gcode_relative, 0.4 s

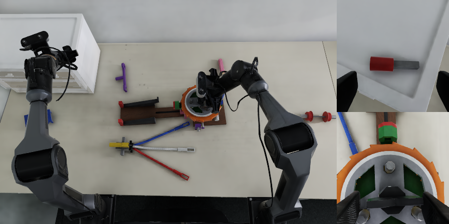R 390 -80 131, 2 48 -88, 100 1 3, 65. L 472 428 275, 64 28 -72, 40 -92 0, 83. Camera -11 4 989, 37 5 -93, 2 -100 -4

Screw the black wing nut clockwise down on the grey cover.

T1 G91 G1 X0.2 Y0.0 Z-0.1 A0.0 B0.0 C0.0 S52.4
T2 G91 G1 X0.0 Y0.0 Z0.0 A0.0 B0.0 C0.0 S84.0
